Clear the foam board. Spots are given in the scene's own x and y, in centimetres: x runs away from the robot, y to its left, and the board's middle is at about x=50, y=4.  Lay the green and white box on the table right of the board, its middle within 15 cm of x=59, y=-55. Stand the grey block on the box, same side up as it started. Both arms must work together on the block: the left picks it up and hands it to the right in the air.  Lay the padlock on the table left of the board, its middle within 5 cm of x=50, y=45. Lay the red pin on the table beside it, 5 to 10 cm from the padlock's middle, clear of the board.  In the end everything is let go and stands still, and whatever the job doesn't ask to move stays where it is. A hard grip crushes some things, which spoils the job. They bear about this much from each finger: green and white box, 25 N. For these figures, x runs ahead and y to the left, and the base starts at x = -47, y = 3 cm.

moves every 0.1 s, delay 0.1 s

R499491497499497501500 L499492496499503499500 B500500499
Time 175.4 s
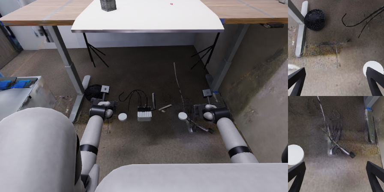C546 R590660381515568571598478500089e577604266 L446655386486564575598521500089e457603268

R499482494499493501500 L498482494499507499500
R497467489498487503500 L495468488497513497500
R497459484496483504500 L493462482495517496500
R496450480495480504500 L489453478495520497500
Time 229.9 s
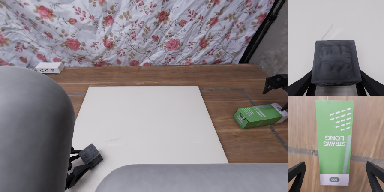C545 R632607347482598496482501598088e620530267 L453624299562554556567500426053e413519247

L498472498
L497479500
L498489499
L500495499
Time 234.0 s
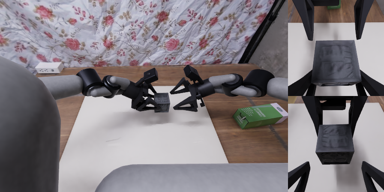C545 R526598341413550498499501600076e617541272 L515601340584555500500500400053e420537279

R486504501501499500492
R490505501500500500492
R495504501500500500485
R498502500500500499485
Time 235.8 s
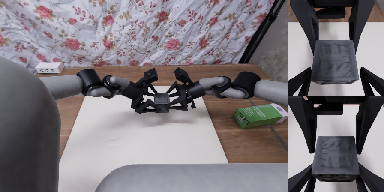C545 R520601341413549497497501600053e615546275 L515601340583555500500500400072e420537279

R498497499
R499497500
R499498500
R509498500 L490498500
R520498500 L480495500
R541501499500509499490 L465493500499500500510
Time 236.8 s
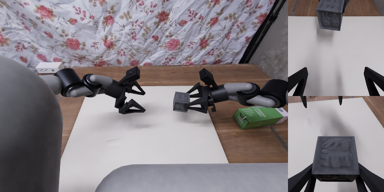C545 R542601341414548518520500598053e620533263 L500599339584555499499500400083e416531272

R572505496499526499490 L495496501
R572504497499526499490 L498497501
R573505497499526499490 L498497501
R574506496499526499490 L498497502
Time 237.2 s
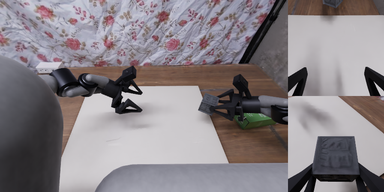C545 R569603339425548546553501585053e620521254 L499598339584555499499500400084e415530271

R573505496500526499490 L498497502
R572504497500526499490 L499497501
R572504496499526499490
R571504496499526499490
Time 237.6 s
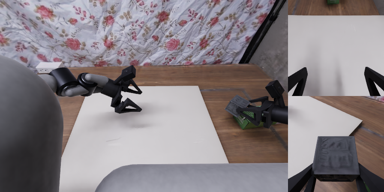C545 R597605338447549569580502560053e619515250 L498598340584554499499500400084e415530271

R572504495500526499490
R565503496500524499490
R560503495500522499490
R543502497500515499490
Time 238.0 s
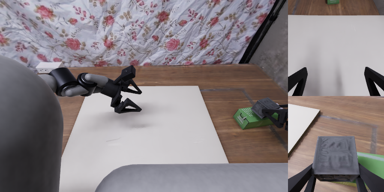C545 R626607337476549584596501526053e618514249 L498598339584554499499500400084e415530271

R531502497500511499490
R514501499500505500490
R506500499
R503499499
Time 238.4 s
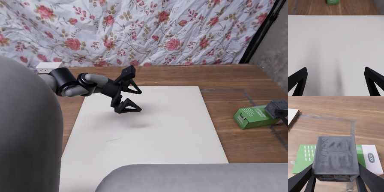C545 R634608336485550585598500518053e619515249 L498598339584554499499500400084e415530271

R502499500
hold
R502499500
hold
hold
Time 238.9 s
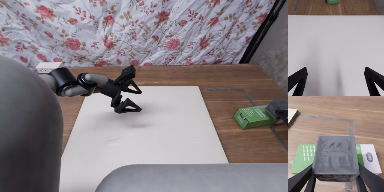C545 R635607336485550586599500517053e619515249 L498598339584554499499500400084e415530271

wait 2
R498503509
R496507517
R494513521
R495518519
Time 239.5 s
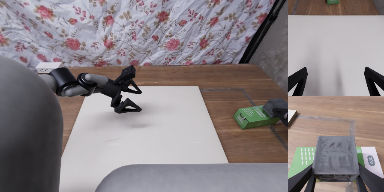C545 R634610341485549586598500517053e620518251 L498598339584554499499500400084e415530271

R497518510
R497515503
R500507500
R502501501
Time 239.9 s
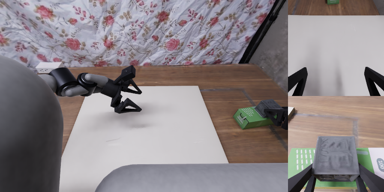C545 R633615343484549585598501517053e621523253 L498598339584554499499500400084e415530271

R501500501499500499524
R501500501499500499524
R500500501500500500518
R500499501
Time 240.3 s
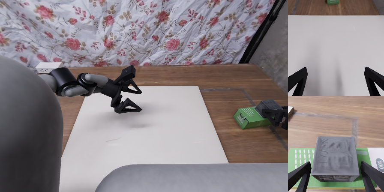C545 R633616343485550585598501517075e621524253 L498598339584554499499500400084e415530271

hold
hold
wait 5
R501490494
R503482487
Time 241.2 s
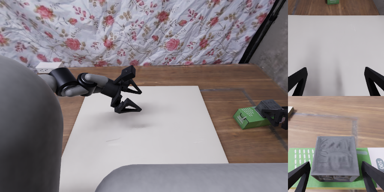C545 R633616343485550585598501517075e621523253 L498598339584554499499500400084e415530271

R504470477500500499508
R508460472500500499508
R506464476500500499508
R506472483
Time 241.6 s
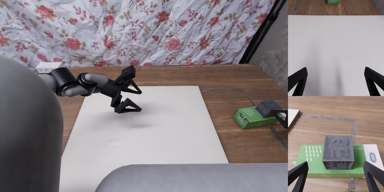C545 R635604334485550585599501517083e618513248 L498598339584554499499500400084e415530271

R501486492
R497495496
R497498499
R498499499
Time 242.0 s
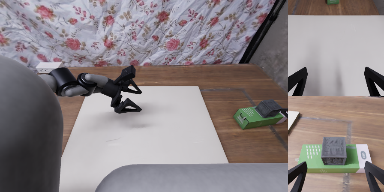C545 R636601332486550585599500517084e616508246 L498598339584554499499500400084e415530271

R498499499
R498499499
R499499499
R499499499
R499499500
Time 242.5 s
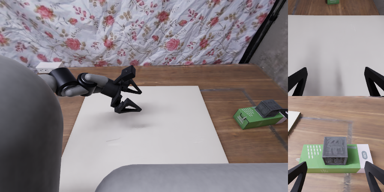C545 R635601332485550585599500517084e616508246 L498598339584554499499500400084e415530271

hold
hold
hold
hold
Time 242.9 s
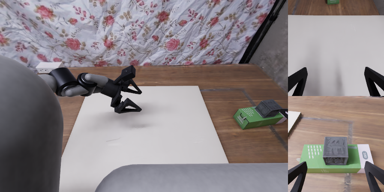C545 R635601332485550585599500517084e616508246 L498598339584554499499500400084e415530271

hold
hold
hold
hold
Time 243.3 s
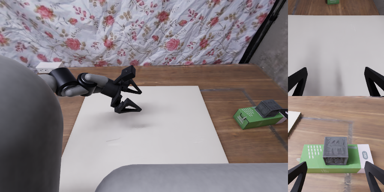C545 R635601332485550585599500517084e616508246 L498598339584554499499500400084e415530271

hold
hold
hold
hold
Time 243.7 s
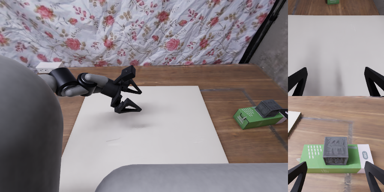C545 R635601332485550585599500517084e616508246 L498598339584554499499500400084e415530271

done
